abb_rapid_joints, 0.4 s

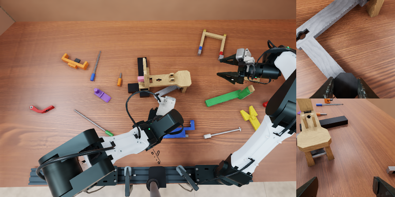R joints -25 129 94 -72 -68 -109, 410 -271 122, 30 88 -36, 95 -32 0, 63. L joints -60 100 41 6 -23 -33, 250 -45 40, 61 -28 -74, -35 -94 7, 27. Camera 62 30 787, 31 0 -95, -1 -100 0
T_ROB_R: MoveAbsJ [-25.1,128.8,93.5,-72.2,-68.0,-109.1], vmax, fine, tool0;
T_ROB_R: g_MoveTo 62.8;
T_ROB_L: MoveAbsJ [-60.2,99.5,40.6,5.9,-22.7,-32.8], vmax, fine, tool0;
T_ROB_L: g_MoveTo 27.2;

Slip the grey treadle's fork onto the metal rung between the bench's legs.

T_ROB_R: g_MoveTo 63.4;
T_ROB_L: MoveAbsJ [-56.0,98.0,37.9,9.6,-16.8,-24.5], vmax, fine, tool0;
T_ROB_L: g_MoveTo 16.3;
